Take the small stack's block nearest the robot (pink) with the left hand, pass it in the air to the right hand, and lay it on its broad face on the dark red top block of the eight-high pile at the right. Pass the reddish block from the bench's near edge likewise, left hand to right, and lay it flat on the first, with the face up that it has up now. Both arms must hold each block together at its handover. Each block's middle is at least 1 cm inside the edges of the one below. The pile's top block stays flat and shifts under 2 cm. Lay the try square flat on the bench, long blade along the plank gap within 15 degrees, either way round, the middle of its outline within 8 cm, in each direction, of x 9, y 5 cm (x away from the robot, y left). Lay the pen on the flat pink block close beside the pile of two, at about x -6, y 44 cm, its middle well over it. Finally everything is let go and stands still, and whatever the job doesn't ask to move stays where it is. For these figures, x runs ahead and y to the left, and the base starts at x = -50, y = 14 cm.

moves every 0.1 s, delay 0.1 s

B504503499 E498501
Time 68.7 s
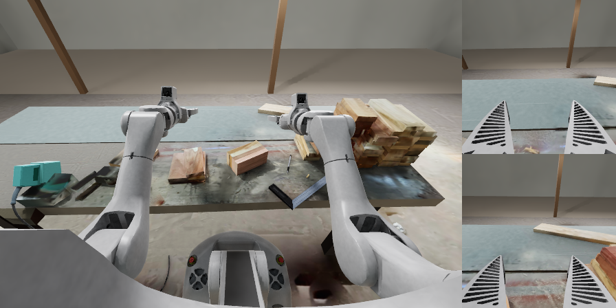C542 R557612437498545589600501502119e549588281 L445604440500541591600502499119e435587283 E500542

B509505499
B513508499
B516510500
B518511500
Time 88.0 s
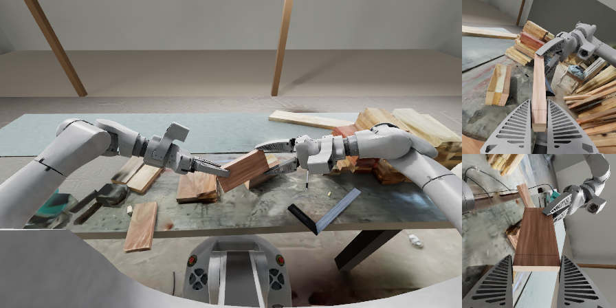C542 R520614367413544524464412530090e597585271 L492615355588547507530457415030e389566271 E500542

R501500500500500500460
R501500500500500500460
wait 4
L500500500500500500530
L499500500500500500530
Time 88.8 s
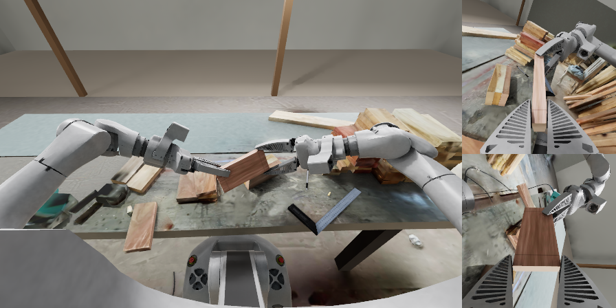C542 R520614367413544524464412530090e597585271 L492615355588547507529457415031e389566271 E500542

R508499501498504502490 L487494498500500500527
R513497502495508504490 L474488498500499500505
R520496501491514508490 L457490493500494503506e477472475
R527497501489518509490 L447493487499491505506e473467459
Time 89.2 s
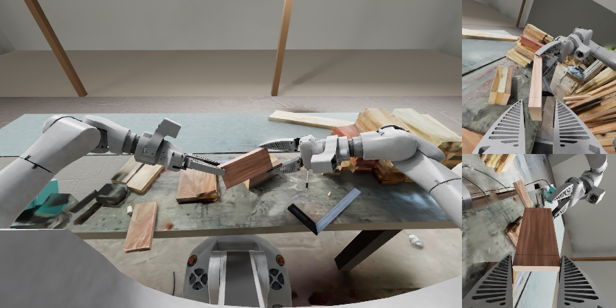C542 R525613369414542530470412537090e599585267 L485610355588546509531457415060e386563267 E500542

R529501498487519509490 L449512479499485509513
R528502497487519510490 L460526474498480510510
R527501498488519510490 L468538463495479509515
R527501498487519510490e505497459 L471537464495479508511
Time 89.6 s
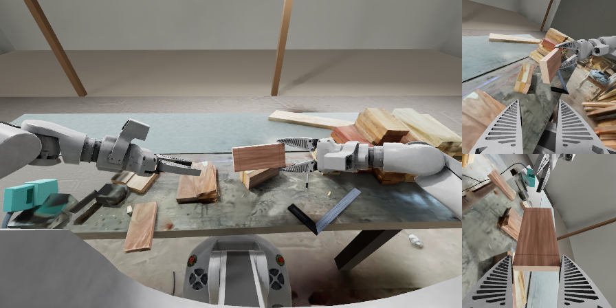C542 R538611371420538547494417556090e602586251 L466609351578554531555465424074e380557245 E500542

R527500498487519511490e504496461 L472534465496479508515
R528501499488519510490 L470530468497478508511
R527500499488519510490 L468530469498477509515
R527499499488519510490 L467529471498477509511
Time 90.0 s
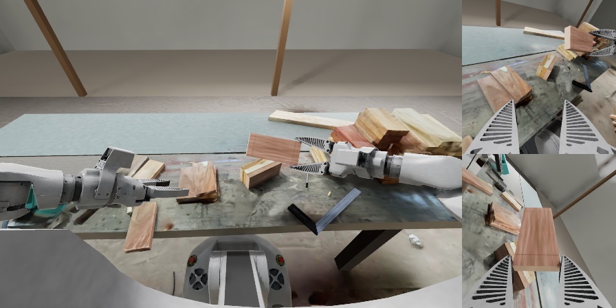C542 R551610373431537562522429566090e603585236 L453620341558564551579472446093e388562217 E500542

R528499500488519510490 L466529471498477508512e535496440
R528499500488519511490 L463530471499477509508e536488443
R528498501488519511490 L462532469499477509508
R528497501488519510490 L460534469499477508505
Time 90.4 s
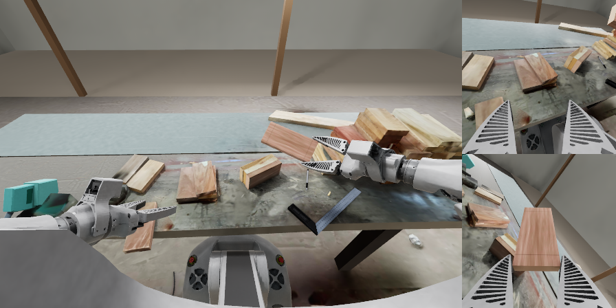C542 R563609374444539573549445567090e600585227 L439631331530570565595484474107e402562195 E500542

R529497502489519510490 L457536468499477508500
R530497502489519510490 L455538467500476509500
R534498504488519510490 L462534471499480508500
R538497508489519509490 L469527476499485506500
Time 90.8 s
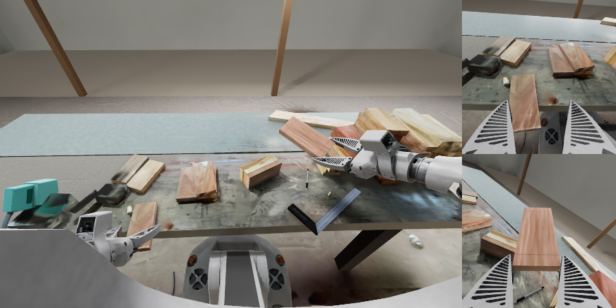C542 R577609375460546579573464558089e597586226 L423645320500571570600495505110e417558181 E500542

R545497513490519509490 L481515487499492503500
R549498516490519509490 L492506493499497501500
R556501520490519509490 L496502497
R560501522490519509490 L497502497
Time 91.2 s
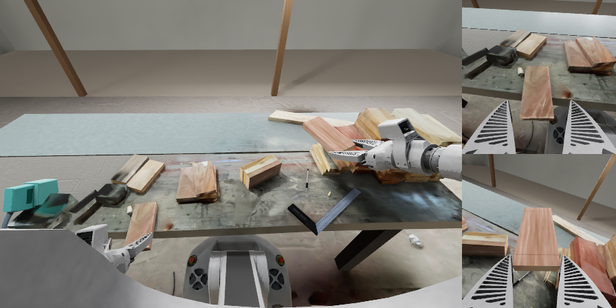C542 R596610380475556579590483540089e598588236 L418649316491571570599499515110e422558178 E500542

R562501524491517508490 L497502497
R561500525492515507490 L497502497
R548500521494512505490 L497502497
R536498517496509504490 L497502497
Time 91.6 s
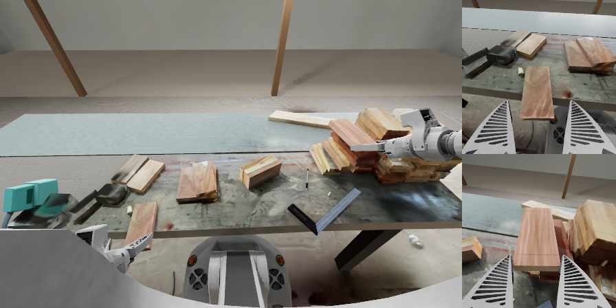C542 R621613388488564575598498518089e603585254 L418649316491571570599499515110e423558178 E500542

R517498510499504503490 L498501498
R505497505
R498497502
R497497502
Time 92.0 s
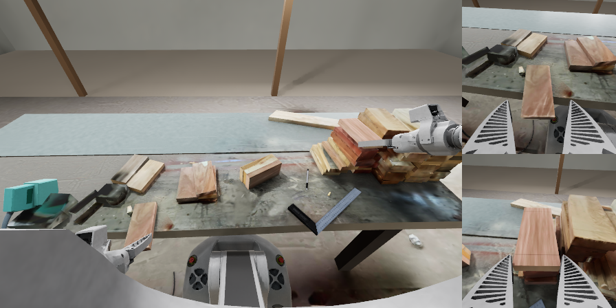C542 R629614391490566574599501512089e604583261 L418650316490571569599499515110e423557178 E500542

R497497502
R497497502
R497497502
R497497502
R498497501
R499498500
hold
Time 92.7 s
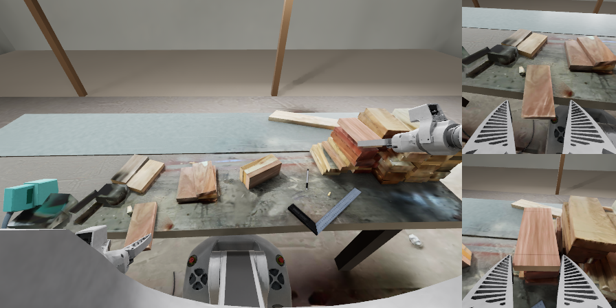C542 R628613391490566575599501513089e604583261 L417650316490571569599499515110e423557178 E500542

hold
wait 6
R500502500 L499509501
R501504500500500499490 L499518502
R501507500 L500529505
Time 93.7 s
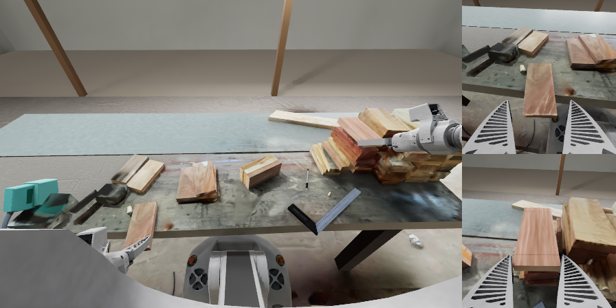C542 R628613391490565575599501513089e604583260 L417652315490572569599500515110e423558178 E500542

R502509500500501498490 L500536507
R503510499 L500530506
R503510499 L501520506
R503509500 L502511505
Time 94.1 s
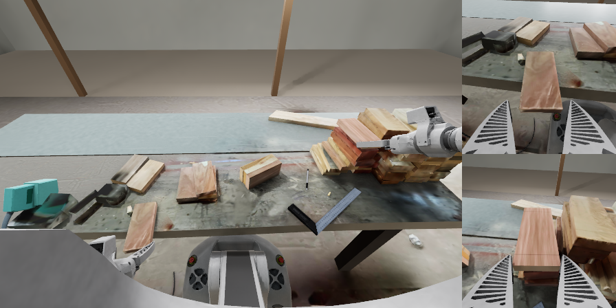C542 R628615392490565576599500513089e603584259 L416665316490572569599500515110e422563182 E500542

R503509499499501498490 L502506504
R503507499499501498522 L502502503501500500460
R502504499500501499522 L502500503501500500460
R502503499500501499520 L501499503501500500460
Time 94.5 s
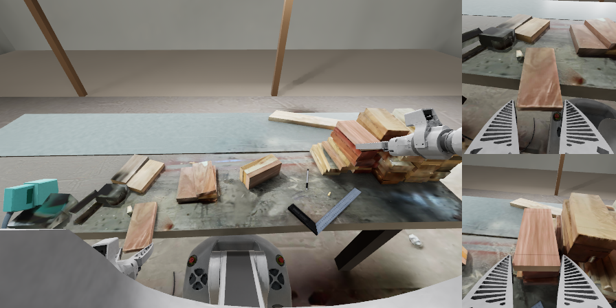C542 R628617392491565575599499512098e603584259 L416668316489572569599500515090e422565183 E500542

R503503499e504498497 L501499503501500500460
R504502499e504497498 L501499502501500500460
R503503498 L501499502501500500460
R502503498 L501499502
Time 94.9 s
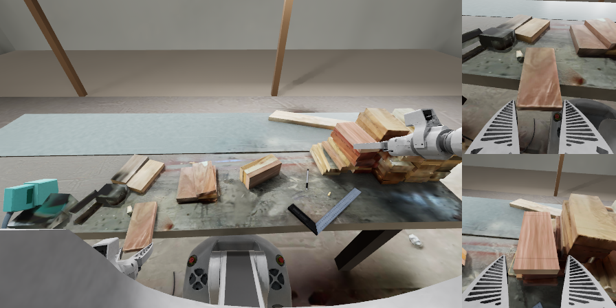C542 R628617392492565576599498512109e603584258 L416668316489572569599500515089e422565183 E500542

R502503499 L502499502
R502503499 L502499502
R502503499 L501499502
R502503499 L501499502
R502503499 L502499502
R502502499 L502499502
R502501499 L501499502
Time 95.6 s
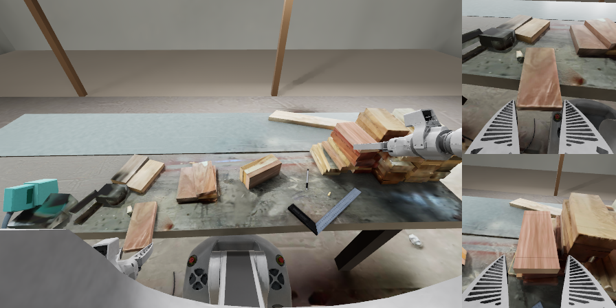C542 R628617392492565576599498512109e603584258 L416668316489571569599500516089e422565183 E500542

L501499502
L501499502
L501499502
L501499502
L502499502
L502499502
L501499502
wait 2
R499493491 L503485502501504500490
R498486482 L506470504502507501490
R493478468500498500500 L514454505503512502490
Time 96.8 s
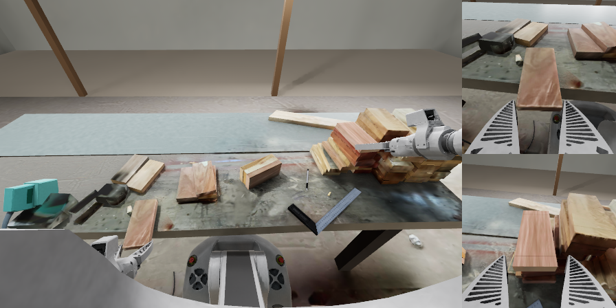C542 R629615389494565576599497511109e604584256 L417663318491570571599500512089e420563182 E500542

R487473459500497500500 L520444507504516502490
R478481464501492499500 L529450513504520503490
R469490472502487498500 L537460518505523504490
R464496481503483496506 L540474523506524504490
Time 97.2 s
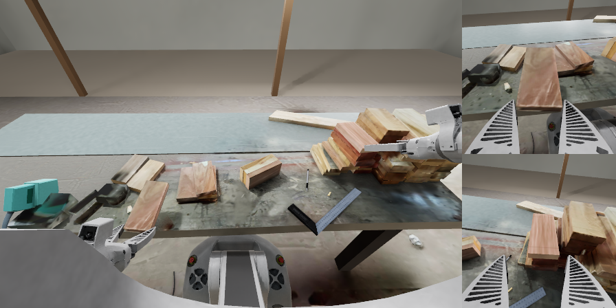C542 R624606376489564576598495518109e606583246 L425643323506566575599504489089e411553182 E500542

R460500486504480494506e509489466 L542483527506524504490
R460501489504480494506e508489470 L542489530506524505490
R459502488504479494500 L542489533507524505490e472515539
R459501490505479494500 L543490533508524504490e474516543
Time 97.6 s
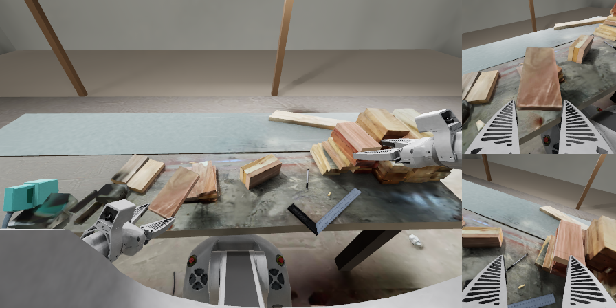C542 R608605371474561575589486543115e609579234 L442637333528561574590512457089e398554193 E500542

R460503490505480494500 L542490534508524504490
R460505491504480494500 L541490533508524505490
R460505492504479494500 L540489534508524505490
R461504494505479494505 L540488535508523505490
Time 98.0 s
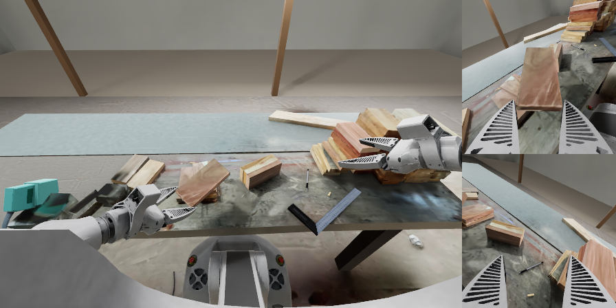C542 R592606368458559569572476565116e610577230 L460635344549556566569521431089e388559212 E500542

R461504495505480494505 L539487537508523505490
R460504496505480494500 L539486537509524505490
R460502498506479494500 L536484539509523505490
R460502500506479494500 L535483541509523505490
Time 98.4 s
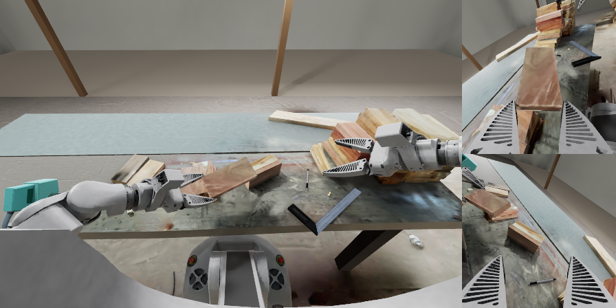C542 R575609365444559558548466581119e613575233 L478634355567555550541530414089e384563238 E500542

R461501500506480493500 L535481544510522504490
R462500500506480493500e515485524 L536479545511522504490e519513569
R462500500506480494500e515483527 L538478544510522503490
R471498502505484495500 L533478538508518502490
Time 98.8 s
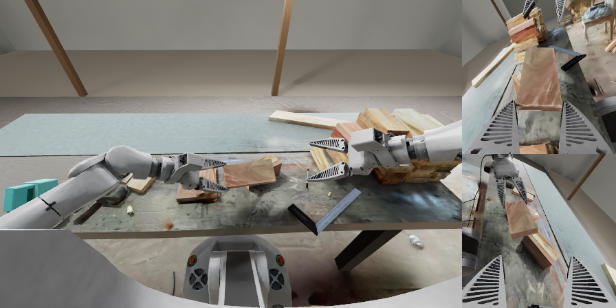C542 R558613364435562544520458589119e616572241 L494633366577556531508539408089e388567264 E500542

R479494504505488497500 L525479533507513501490
R490494504503494499500 L514486519505507500490
R498495503e503495504 L506491509503502499490
R500497500e503495500 L501498502
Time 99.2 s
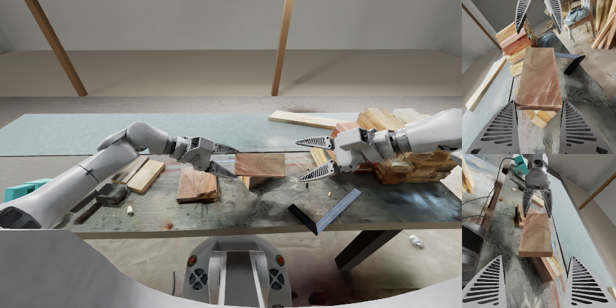C542 R551612365431562538507454588119e619569248 L502627376581555522493546412089e395568281 E500542

R499498499
R498499499
R498498499
R498498499
R498497499
R498497499
R498498499
R498498499
R498497499
R498497499
R492503502501500500500
R485509504501501500500
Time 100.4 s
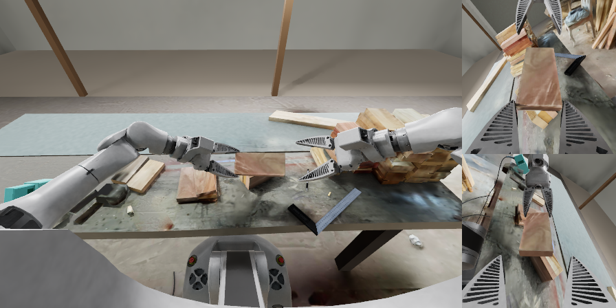C542 R550613365432562538506453588119e619568248 L502627376581555522493547412089e395568281 E500542

R479516509501502499500
R475519513501503499500
R479512513501502500494
R485505512502500501494
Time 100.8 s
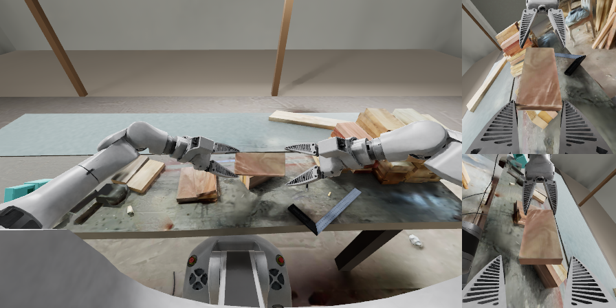C542 R542621367434564540508454588118e617571249 L502627376581555522493547412089e395568281 E500542

R493500508502500501460
R498497504501500500460
R498497501500500500460
R498498500500499500460
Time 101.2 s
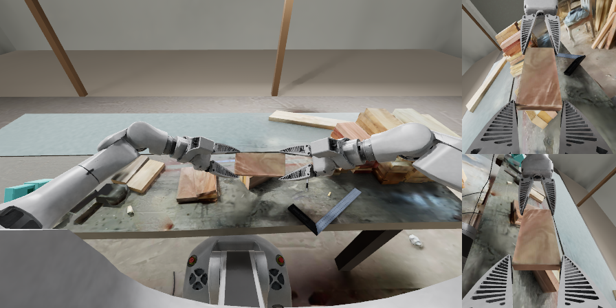C542 R540623370434563541509452587091e616573251 L502627376581555522493547412089e395568281 E500542

R498498499500499501460
R498498499500500501460
R498498499
R498498499
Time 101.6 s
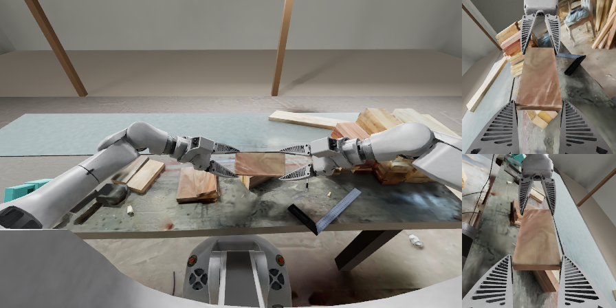C542 R540623370434563541509452587091e616573251 L502627376581555522493547412089e395568281 E500542

R498498499
R498498499
R498498499
R498498499
R499498499
R499499500
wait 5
L500500499500500500530
L500499499500500500530
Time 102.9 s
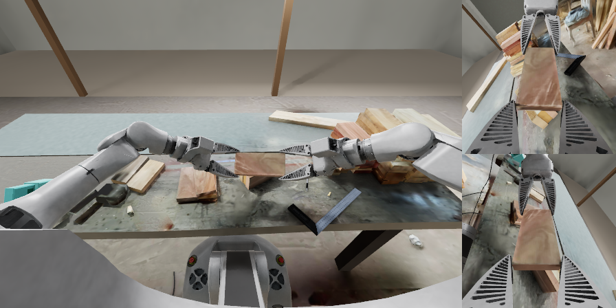C542 R540623370434563541509452588091e616573251 L502627376581555522493547412089e395568281 E500542

R506495500499504502490 L489493496499500500527
R515492502498509503490 L477488493499500501505
R527492501496516505490 L461485488498497501500
R533492500495520507490 L450483483497494499500
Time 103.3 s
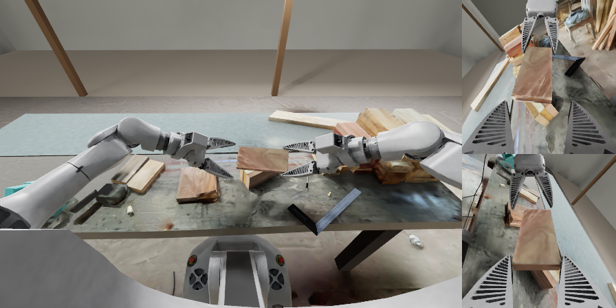C542 R544618372435560546519454587091e616573248 L496621375581553523494547412117e391565277 E500542

R534495497493522507490 L443492478494489498500
R534495496493522508490 L443500476491485497500e471467450
R534493498494522508490 L444508473488482497500e475465448
R535492498494522508490 L444511472488481497500
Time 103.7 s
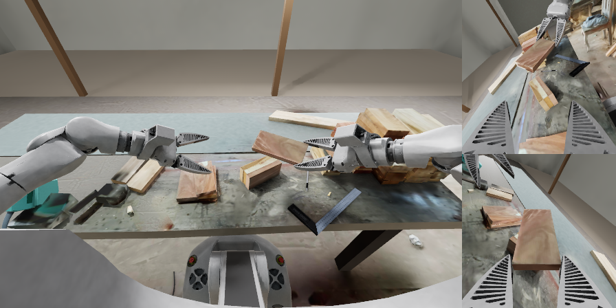C542 R557612373445557561549463579091e614574237 L474611371579549536515542410117e381555261 E500542

R536490499494522508490 L448515469487482495500
R536489500494522508490 L450518467487482495500
R539489503494522508490 L449515469487481495500
R543488505494522507490 L451514468486481493500
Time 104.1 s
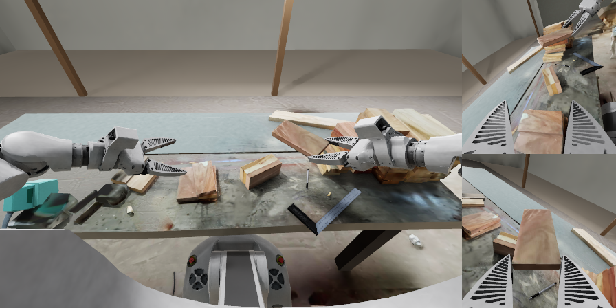C542 R572607374458556571575477562091e610578233 L451608365571549551542529414117e376545239 E500542

R551488510495523507490 L450511471487480493500
R556490514496523507490e487515523 L449508473488480493500e513506448
R561495518497520506490 L449506475489480493500e514506453
R565498520497517506490 L449503477490480493500
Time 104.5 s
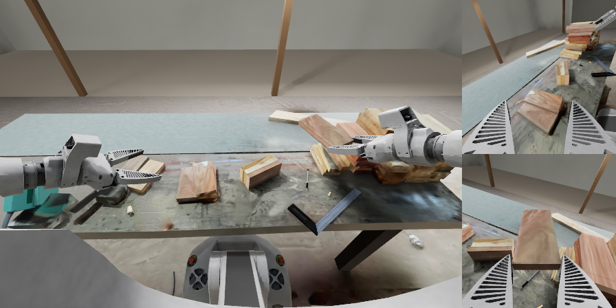C542 R592604378475558577592490537091e606583239 L430608356559551563567512427117e379546219 E500542

R566502522498514505490 L459503481492484494500
R566504523498512504490 L469504485493488496500
R560507521498510502490 L484504491496494498500
R554509519499509501490 L496505495498498499500
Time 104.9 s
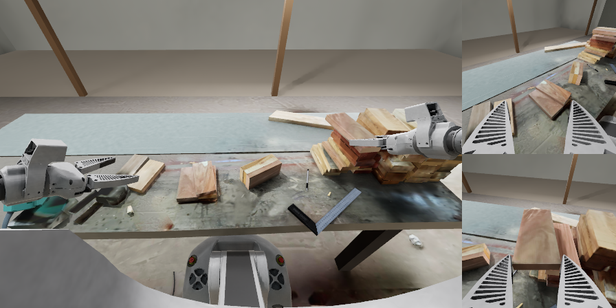C542 R616606386485560578598499519091e606583248 L414607351549553569581501441117e383546209 E500542

R535511512500506501490 L500503497
R519513505 L501503497
R508509501500501499522e503497496 L501503497
R505504499500500499522e504497496 L500503498
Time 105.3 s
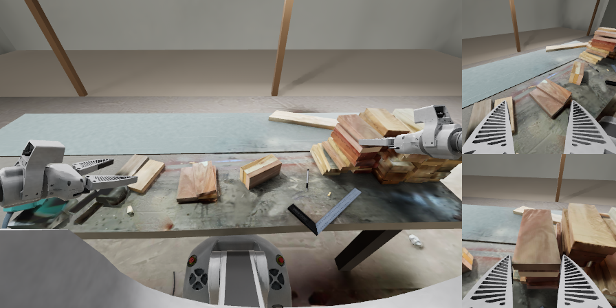C542 R628611390489560579599501513091e607581252 L414608350549553569582500442117e384546208 E500542

R504502498499500499520 L500503498
R504503497 L500503498
R505503498 L500503498
R505502498 L500503498
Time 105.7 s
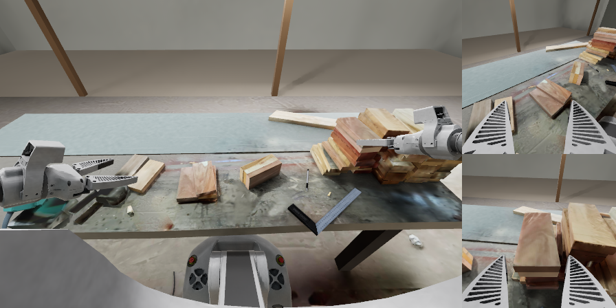C542 R628611390489560579599501513110e608581252 L414608350549553569582500442117e384546208 E500542

R505502498 L500502498
R504502498 L500501498
R504502498
R504502498
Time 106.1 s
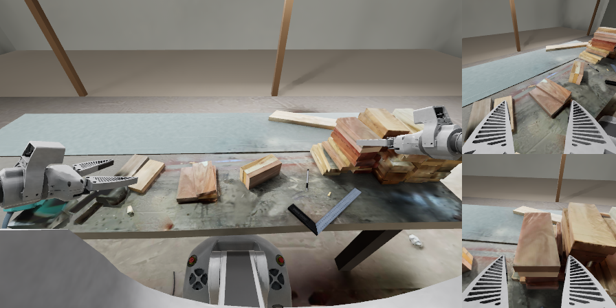C542 R628611390489560579599501513110e608581252 L414608350549553569582499442117e384546208 E500542

R504502498
R504502498
R504501499
R503500499
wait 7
R499492490
R498485479
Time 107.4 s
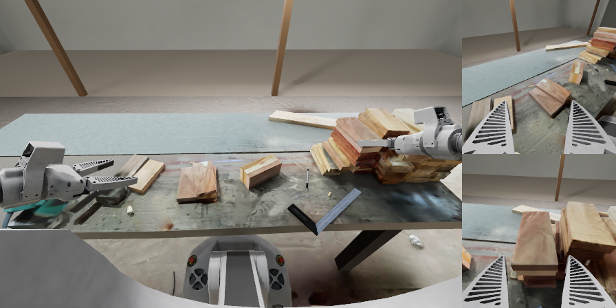C542 R629611390490561579599500512110e608581251 L414608350549553569582499442117e384546208 E500542

R489480467
R483479459499500501500
R470493464497504501490
R461506473495507501490
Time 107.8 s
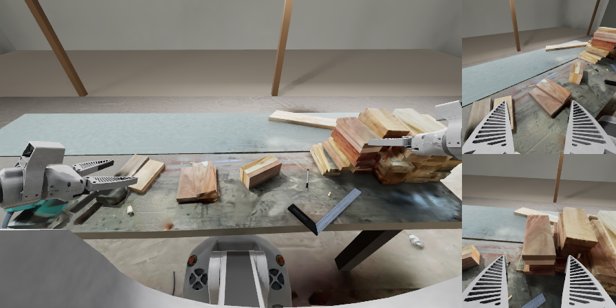C542 R626602377493561579600499510108e608581244 L414608350549553569582499442117e384546208 E500542

R449514483495509502481e492506491
R447521485494511500487
R438536487492513500481
R431544489491516501487e466524507
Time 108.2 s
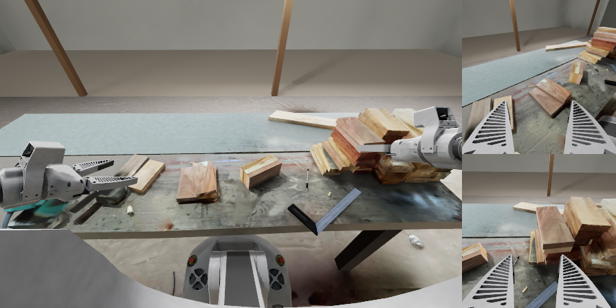C542 R613606372500565576600501500082e604585243 L414608350549553569582499442117e384546208 E500542

R431553499491516501482e464524510
R434560508492517502489e465522511
R445566518492516502486e460522518
R463563526494514502491e461519525
